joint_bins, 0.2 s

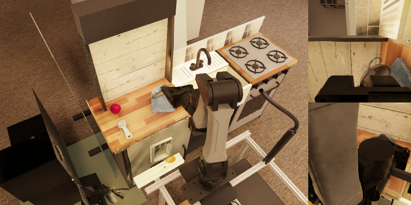R joints -22 110 18 87 -22 88, 386 -44 94, 100 0 -9, -9 0 -100, 4. Camera -165 321 860, 53 -31 -79, -50 -86 0

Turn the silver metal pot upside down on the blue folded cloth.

128 127 128 128 128 128 9
